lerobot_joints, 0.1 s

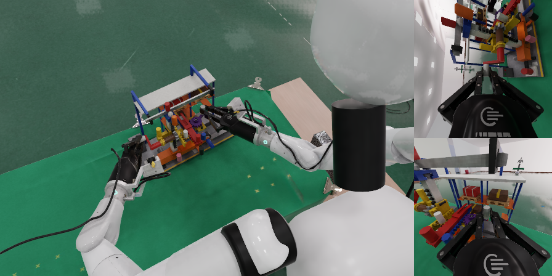R joints 58 -73 -86 53 -93 37 59, 624 12 188, 88 45 -18, 46 -89 0, 18. L joints -39 47 14 -52 44 45 90, 574 271 219, 81 -48 -33, -40 -5 -92, 16. Camera -133 351 1196, 52 -24 -82, -42 -91 0
{"right_j1.pos": 58.4, "right_j2.pos": -72.8, "right_j3.pos": -86.4, "right_j4.pos": 52.6, "right_j5.pos": -93.4, "right_j6.pos": 36.6, "right_j7.pos": 59.4, "right_grip.pos": 18, "left_j1.pos": -38.8, "left_j2.pos": 46.8, "left_j3.pos": 14.3, "left_j4.pos": -51.7, "left_j5.pos": 43.6, "left_j6.pos": 45.2, "left_j7.pos": 90.0, "left_grip.pos": 16}

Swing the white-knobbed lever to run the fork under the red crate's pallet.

{"right_j1.pos": 56.8, "right_j2.pos": -71.0, "right_j3.pos": -85.6, "right_j4.pos": 56.2, "right_j5.pos": -92.3, "right_j6.pos": 37.1, "right_j7.pos": 56.6, "right_grip.pos": 12, "left_j1.pos": -38.8, "left_j2.pos": 46.8, "left_j3.pos": 14.3, "left_j4.pos": -51.7, "left_j5.pos": 43.6, "left_j6.pos": 45.2, "left_j7.pos": 90.0, "left_grip.pos": 0}
